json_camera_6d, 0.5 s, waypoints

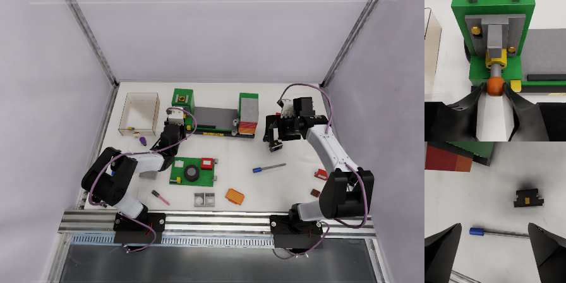R 259 -18 952, -32 0 95, 94 -9 32, 89. L -141 -76 1018, 8 -72 69, 100 8 -3, 21. Camera 956, -1 -50 -87
{"right": {"position": [0.259, -0.018, 0.952], "rotation": [-0.084, -0.996, -0.030, 0.944, -0.089, 0.318], "gripper": 0.089}, "left": {"position": [-0.141, -0.076, 1.018], "rotation": [0.033, -0.693, -0.720, 0.996, 0.083, -0.034], "gripper": 0.021}}

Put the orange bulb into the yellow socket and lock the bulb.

{"right": {"position": [0.259, -0.018, 0.952], "rotation": [-0.084, -0.996, -0.031, 0.944, -0.090, 0.318], "gripper": 0.089}, "left": {"position": [-0.140, -0.080, 1.022], "rotation": [0.033, -0.695, -0.719, 0.996, 0.083, -0.035], "gripper": 0.000}}
